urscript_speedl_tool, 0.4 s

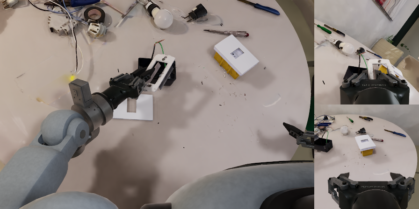R 497 715 354, -32 59 74, 92 3 38, 102. L 117 767 490, 66 16 74, 68 -54 -49, 17. Camera 850, 16 88 44, 98 -18 0

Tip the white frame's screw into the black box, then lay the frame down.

speedl(in_tool([0.000, 0.000, 0.000, 0.00, 0.00, 0.00]), a=5) # right
rq_move(0) # right
speedl(in_tool([-0.059, 0.050, 0.017, -0.23, 0.18, -1.60]), a=5) # left
rq_move(255) # left
